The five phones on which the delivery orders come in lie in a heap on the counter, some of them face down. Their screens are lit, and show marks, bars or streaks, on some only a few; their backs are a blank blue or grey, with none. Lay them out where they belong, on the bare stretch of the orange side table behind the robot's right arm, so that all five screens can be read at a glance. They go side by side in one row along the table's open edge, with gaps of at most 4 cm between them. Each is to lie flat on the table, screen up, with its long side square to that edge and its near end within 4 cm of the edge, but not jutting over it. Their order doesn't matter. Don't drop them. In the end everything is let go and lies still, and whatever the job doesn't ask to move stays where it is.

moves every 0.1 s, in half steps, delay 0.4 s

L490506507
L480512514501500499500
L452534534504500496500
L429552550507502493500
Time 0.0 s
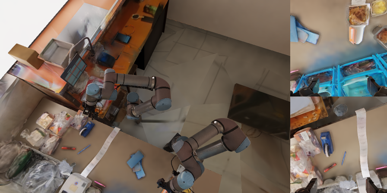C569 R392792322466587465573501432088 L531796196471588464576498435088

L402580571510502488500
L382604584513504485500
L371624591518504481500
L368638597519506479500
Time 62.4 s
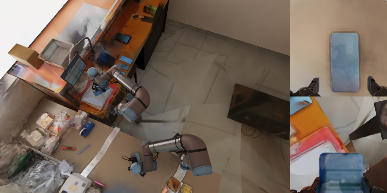C569 R397853414501600498551498414076 L483882231499600500595501530088

R600530717500550500490
R600532717500550500490
R600536717500550500490
R600540717500548500490
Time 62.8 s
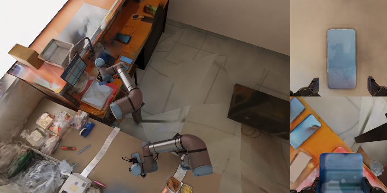C569 R410856443500600500530500405076 L485882230500600501595500531088

R597544716500548500490
R597548716501546499490
R596552715501546499490
R596556715501544499490
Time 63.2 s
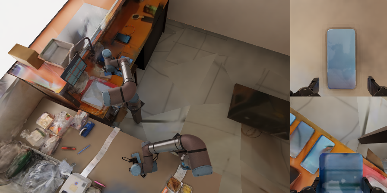C569 R419860465500600499513499401076 L485882230500600501595499531088

R594562714500542500490
R594566714501540501490
R592574711501538501490
R590580709501538501490
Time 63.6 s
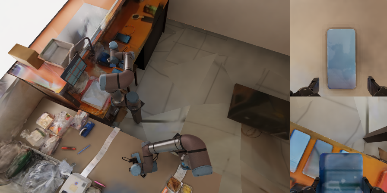C569 R431865491500600500494500400076 L485882230500600501595499531088

R587592703500534500490
R586602699500534500490
R578610679500528500490
R572614661500526500490
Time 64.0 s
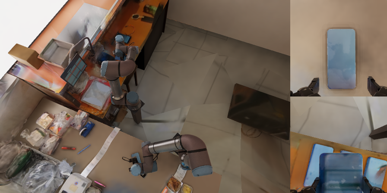C569 R443874519500600500476500403076 L485882230500600501595499531088

R557600622500520500490
R544584590501514499490
R528558556501510499490
R517536533
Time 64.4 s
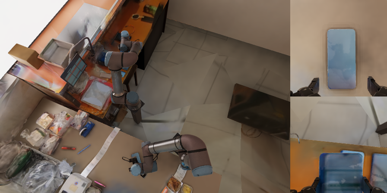C569 R452887541500600500464499407076 L484882230500600501595499531088

R509520519
R507510510
R504504507
R504502504
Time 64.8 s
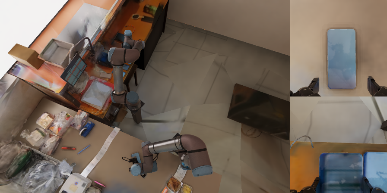C569 R455894549500600500460500408076 L484882230500600501595499531088

hold
hold
hold
hold
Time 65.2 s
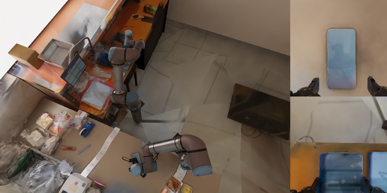C569 R456896550500600500459500409076 L485882230500600501595499531088

hold
R497508497 L500508506
R497518497499500499490 L497518511
R497538497497500497490 L492540521
R496556496496500496490 L491562528
R496562496 L492574527
R496560496 L494578522
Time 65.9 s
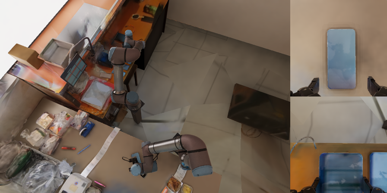C569 R456896550501600500459500409076 L484883230500600501595500531088

R497548497 L495570515
R497536497 L497560508
R497522497 L498544504
R497514497 L500532503
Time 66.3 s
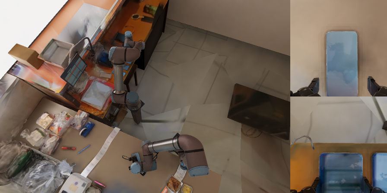C569 R456903550502600499459500409076 L483891233500600501595499531088

R497508497500500500514 L500520503
R499506499500500500513 L500512503
R499504499500500500513 L499506501499500499465
R499504499500500500513 L499502501499500499465
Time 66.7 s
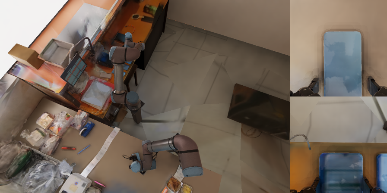C569 R456906550502600499459500409076 L483896234500600501595499531088

R499494499500500500509 L500502500499500499465
R499484499
R495452489 L500494500500500500475
R492420480500496500500 L500490500500500500482
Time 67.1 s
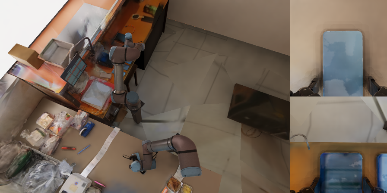C569 R456906550502600499459500409088 L483898234501600501595499531083

R480382450500492500500 L500466500500500500482
R470358421500486500500 L500442500500500500482
R455352383500480500500 L482406504501502507490
R445352351500474500500 L469380508500504511490
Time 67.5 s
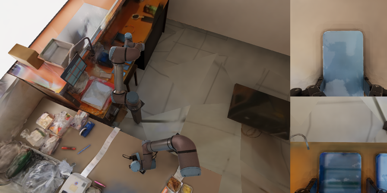C569 R456904549502600499459500409088 L483898234501600500595499531071

R433366324500470500500 L429370518501508527490
R425378307500468500500 L396368527499510540490
R418394294500464500500 L357378538500514555490
R416406288501462499500 L327388547498516568490
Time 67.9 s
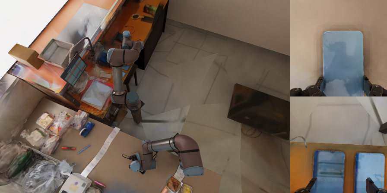C569 R452887539502600499464500407088 L482891234500600500595500531071

R413416282501460499500 L310398558498520576490
R410424280500458500500 L300402565498520582490
R409432278500456500500 L300404571498522585490
R407438277500454500500 L303400576497522588490
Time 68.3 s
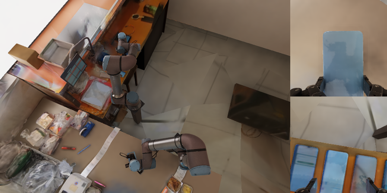C569 R442873516502600499478500403088 L469876238483599500595516526071

R406444275500452500500 L312392578499522589490
R403448275500450500500 L321384581497524590490
R403454275500450500500 L336374583499524592490
R400456275500450500500 L350366586497524593490
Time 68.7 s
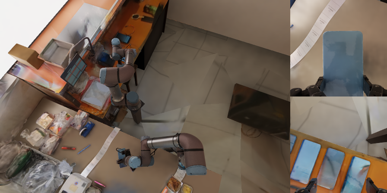C569 R431864490503600500495500400088 L445865245451587502586548518071

R400460275500448500500 L370358587497524593490
R399464276500448500500 L387352590497524593490
R399468276500448500500 L408350592497524593490
R400470275499448499500 L425348595497524593490
